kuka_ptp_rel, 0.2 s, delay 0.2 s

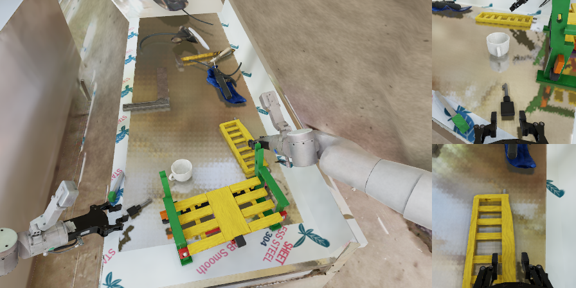R joints 91 28 -107 -62 114 22 -21, 712 -155 49, 75 17 -64, 22 -98 -1, 35. L joints -90 68 116 -76 -76 -9 -48, 519 274 31, 47 -78 -42, -86 -51 0, 34. Camera 121 71 694, 68 -10 -73, -15 -99 0

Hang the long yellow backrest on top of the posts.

R: GRIP(35.5)
L: PTP_REL {A1 0.73, A2 -1.62, A3 0.02, A4 0.46, A5 -0.41, A6 -0.30, A7 1.25}
L: GRIP(34.8)
